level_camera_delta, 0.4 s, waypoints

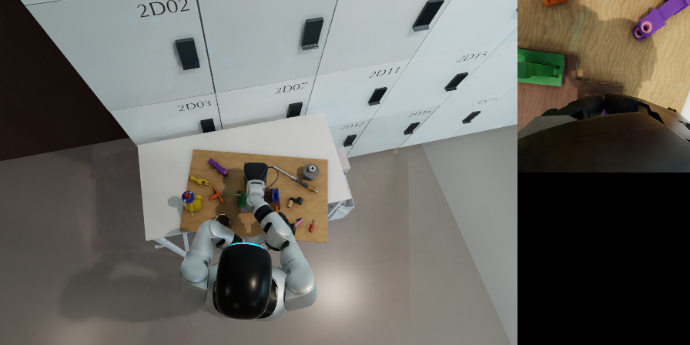R -20 1129 414, -25 97 4, -21 -10 97, 0, tips -25 84 130, -23 89 123, -55 42 57. L 89 1148 244, -3 87 50, 100 -1 8, 13, tips 24 71 127, 29 93 125, 56 43 50. Camera 1181, 1 93 36, 100 -1 0

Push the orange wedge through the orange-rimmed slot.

R505517489494502500500t500500500 L497501501503497502487i500500500
